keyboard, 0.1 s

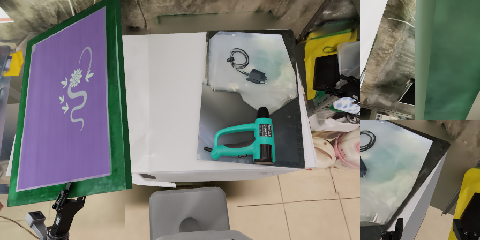R 553 727 383, -32 61 73, 90 -6 44, 70. L -311 702 24, 31 -23 92, -47 -88 -7, 35. Camera 854, 0 95 32, 100 0 0

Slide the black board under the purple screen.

R> f9 w2 i1 e1 L> x35
